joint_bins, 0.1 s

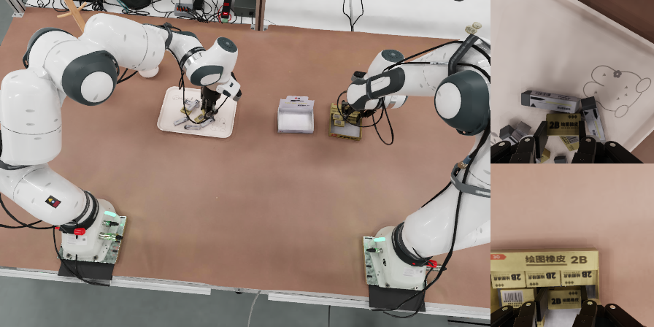R joints 16 23 -4 -132 6 154 15, 510 -409 18, -1 -2 -100, -10 -100 2, 42. L joints -27 37 -13 -104 20 123 14, 471 197 32, -12 28 -95, -90 -43 -1, 38. Camera -210 -8 1085, 41 2 -91, 9 -100 2

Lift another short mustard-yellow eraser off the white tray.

128 124 127 127 127 124 129 123 134 123 125 125 121 130 134 0
